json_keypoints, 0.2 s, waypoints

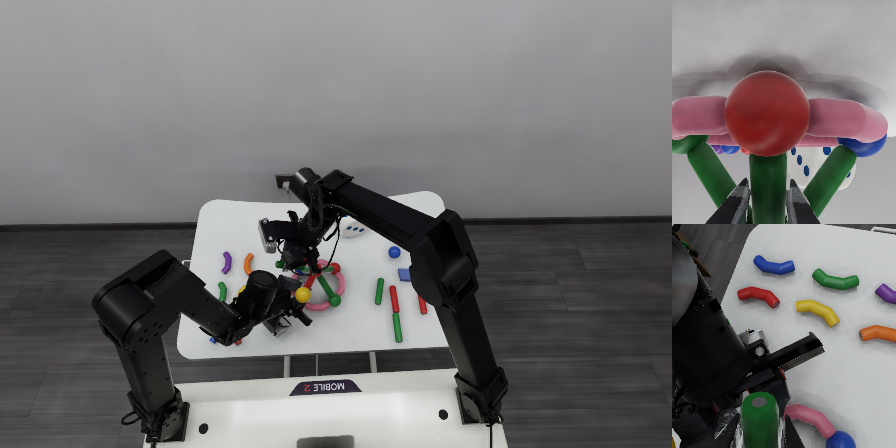R 290 71 170, -29 57 -77, 95 29 -14, 17. L 280 38 56, 54 -58 -61, 74 67 1, 17. Camera -101 -23 925, 54 -2 -84, -5 -100 -1
{"right": {"points": [324.7, 3.1, 262.6, 272.7, 66.0, 172.8, 307.5, 76.8, 167.7]}, "left": {"points": [215.7, 108.1, 129.9, 293.5, 50.8, 56.4, 266.3, 26.1, 56.2]}}

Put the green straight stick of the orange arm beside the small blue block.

{"right": {"points": [324.5, 3.6, 264.7, 280.5, 69.3, 173.9, 299.4, 75.2, 171.2]}, "left": {"points": [217.3, 108.3, 131.1, 287.8, 43.3, 58.3, 272.7, 30.2, 58.1]}}
